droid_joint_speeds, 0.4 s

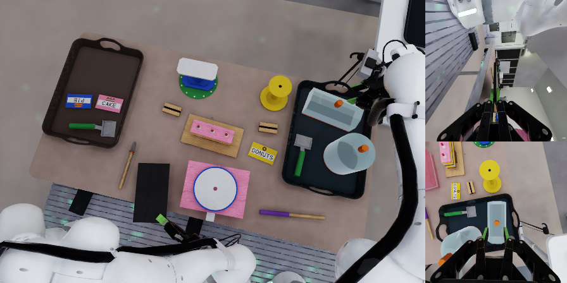R joints 0 17 -10 -90 25 107 -96, 664 -428 192, 6 34 -94, 98 -18 0, 43. L joints -77 39 -12 -106 36 61 105, 157 86 45, 45 89 -8, 4 7 100, 8. Camera 232 -73 1048, 21 5 -98, 22 -98 0

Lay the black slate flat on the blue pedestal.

[0.00, 0.00, 0.00, 0.00, 0.00, 0.00, 0.00, 0.50, 0.01, -0.36, -0.05, -0.07, 0.02, -0.24, 0.18, 1.00]
